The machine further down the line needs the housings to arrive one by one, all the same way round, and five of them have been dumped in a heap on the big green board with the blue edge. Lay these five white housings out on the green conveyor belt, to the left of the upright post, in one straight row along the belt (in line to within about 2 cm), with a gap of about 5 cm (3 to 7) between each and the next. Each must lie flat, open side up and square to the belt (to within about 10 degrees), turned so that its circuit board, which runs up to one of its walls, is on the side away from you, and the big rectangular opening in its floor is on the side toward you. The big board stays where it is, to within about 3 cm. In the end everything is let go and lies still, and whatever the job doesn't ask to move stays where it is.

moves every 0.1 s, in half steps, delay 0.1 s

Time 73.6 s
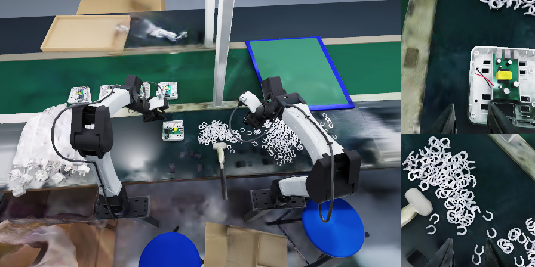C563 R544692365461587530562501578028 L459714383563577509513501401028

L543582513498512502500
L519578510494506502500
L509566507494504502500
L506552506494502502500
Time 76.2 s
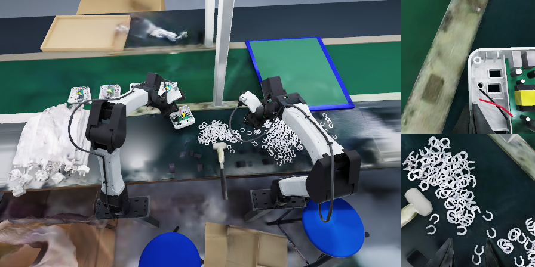C563 R544692365461587530562501578028 L472719398553581525547497412002

L514480674510350495499
L507494665510352495499
L498500650510354497499
L485496613508378497499
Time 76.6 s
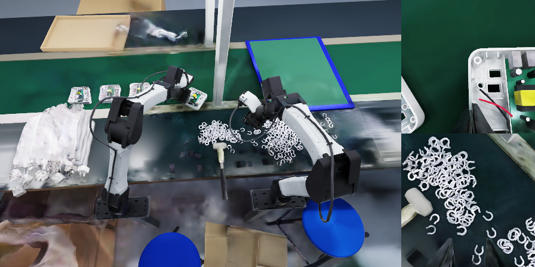C563 R544692365461587530562501578028 L481720421527581553590500456002

L472494580506400498499
L457492537502430500499
L456492519502452502499
L459492505502468504499
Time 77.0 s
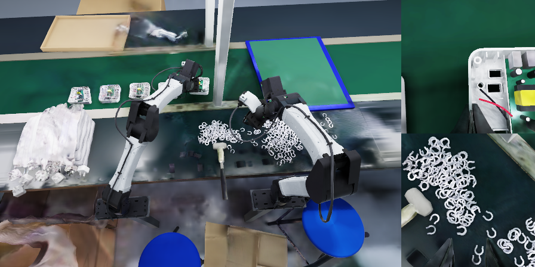C563 R544692365461587530562501578028 L483721433504579561600498495002

L469490508504478504499
L477486512506484502499
L481484515508486501499
L485484513508490501499
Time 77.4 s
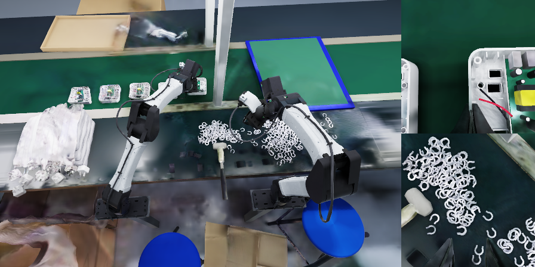C563 R544692365461587530562501578028 L481722433498580560600500503002

L491486511506494500499
L497488510506496500499
L499490508
L502496504
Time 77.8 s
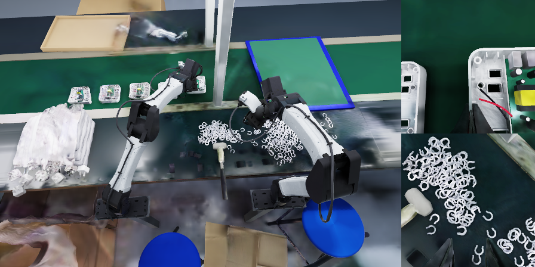C563 R544692365461587530562501578028 L479720434495579561600501507002

hold
hold
hold
hold
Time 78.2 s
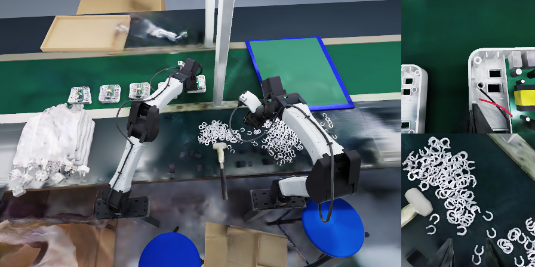C563 R544692365461587530562501578028 L479720434495578562600501507002

hold
hold
L500504498
L498530496
L498556494
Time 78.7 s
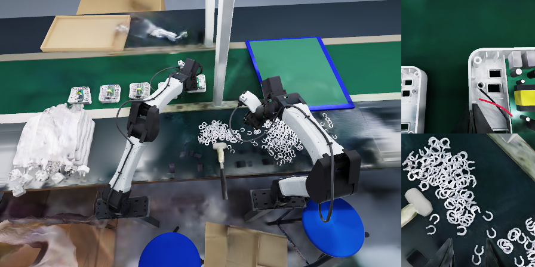C563 R544692365461587530562501578028 L480719434495578563600500507002

L499562492
L500548496
L504520504
L506508506
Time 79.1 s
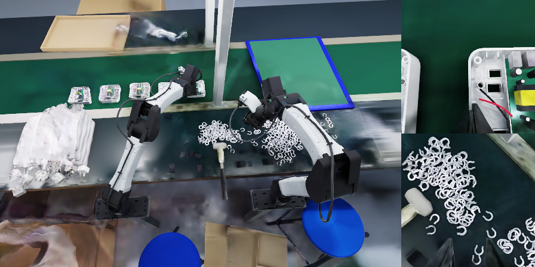C563 R544692365461587530562501578028 L479728433495579561600501507002

L502508502
L500510500
L498512498498500500515
L500512496496502500515
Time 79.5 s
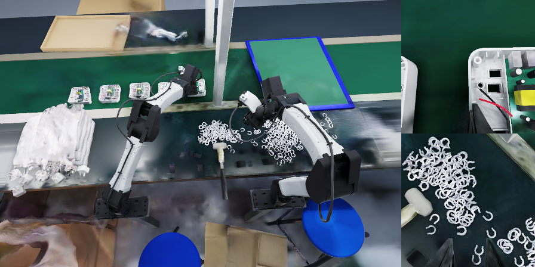C563 R544692365461587530562501578028 L479727434495578563600500507003

L500514496496502500512
L500514494
L500514494
L500512494
